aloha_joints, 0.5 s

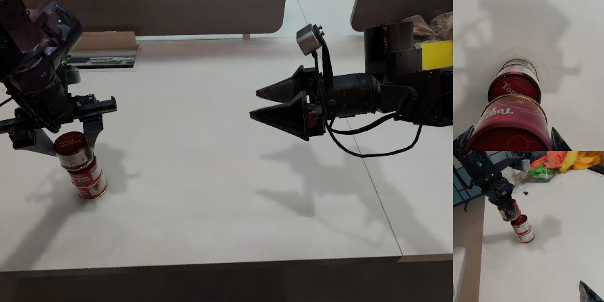R joints 13 84 48 6 -67 -11, 311 -72 202, 13 97 -21, 93 -19 -32, 87. L joints -16 89 73 -63 -6 -31, 305 231 124, 16 3 -99, 26 -96 1, 52. Camera -91 -8 533, 68 -2 -73, -3 -100 0
[-0.281, 1.555, 1.269, -1.096, -0.099, -0.543, 0.59, 0.230, 1.474, 0.843, 0.101, -1.162, -0.197, 0.99]

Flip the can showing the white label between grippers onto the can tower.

[-0.280, 1.556, 1.278, -1.114, -0.112, -0.543, 0.44, 0.228, 1.478, 0.830, 0.095, -1.178, -0.187, 1.00]
